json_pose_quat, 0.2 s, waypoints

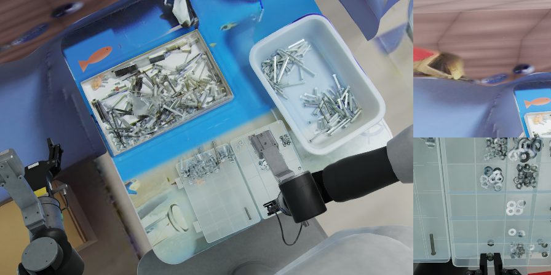R 140 -139 31, 0 0 -100, -19 -98 0, 7. L 479 230 195, 82 -12 -56, -15 -99 0, 70. Camera 164 38 1228, 15 -10 -98, -54 -84 0
{"right": {"position": [0.140, -0.139, 0.031], "rotation": [0.001, -0.995, 0.096, 0.001], "gripper": 0.007}, "left": {"position": [0.479, 0.230, 0.195], "rotation": [0.033, 0.882, -0.067, 0.466], "gripper": 0.070}}

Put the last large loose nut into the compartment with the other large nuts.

{"right": {"position": [0.138, -0.139, 0.030], "rotation": [0.000, -0.995, 0.095, 0.002], "gripper": 0.001}}
